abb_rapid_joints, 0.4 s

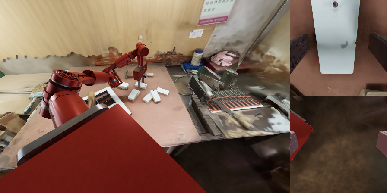R joints 165 -53 -104 -110 85 149 18, 369 -404 144, 22 4 -97, 61 -79 10, 94. L joints -136 -57 119 -86 -48 115 42, 519 520 31, -1 0 -100, -92 -40 1, 73. Torso joints 578. Base. Head 46 47. Camera 95 42 559, 48 48 -74, 71 -70 1
T_ROB_R: MoveAbsJ [165.4,-52.9,-104.0,-110.5,85.3,148.7,17.9], vmax, fine, tool0;
T_ROB_R: g_MoveTo 93.9;
T_ROB_L: MoveAbsJ [-136.2,-57.1,119.0,-86.3,-48.3,114.5,42.2], vmax, fine, tool0;
T_ROB_L: g_MoveTo 72.9;
Set_torso [577.7];
Set_base [0.0,0.0,0.0];
Set_head [45.7,47.0];

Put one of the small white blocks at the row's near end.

T_ROB_L: MoveAbsJ [-134.1,-57.1,119.0,-86.3,-47.2,112.2,42.6], vmax, fine, tool0;
T_ROB_L: g_MoveTo 33.5;
Set_base [-0.1,0.0,0.0];
Set_head [45.6,46.8];
